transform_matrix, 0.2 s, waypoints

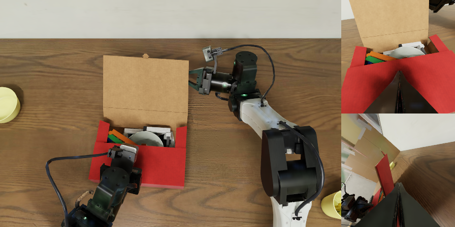R 548 -29 115, 23 97 -12, 60 -23 -76, 0. L 308 112 81, 77 -20 -60, -25 -97 0, 0. Camera 151 3 818, 37 0 -93, 1 -100 0
right matrix: 0.765 0.603 0.226 0.548 -0.103 -0.232 0.967 -0.029 0.636 -0.763 -0.115 0.115; gripper: 0.000
left matrix: 0.584 -0.248 0.773 0.308 -0.153 -0.969 -0.195 0.112 0.797 -0.004 -0.604 0.081; gripper: 0.000

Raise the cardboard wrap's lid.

right matrix: 0.594 0.774 0.220 0.530 -0.003 -0.271 0.962 -0.020 0.804 -0.573 -0.159 0.167
left matrix: 0.610 -0.257 0.749 0.303 -0.167 -0.966 -0.195 0.114 0.774 -0.006 -0.633 0.071
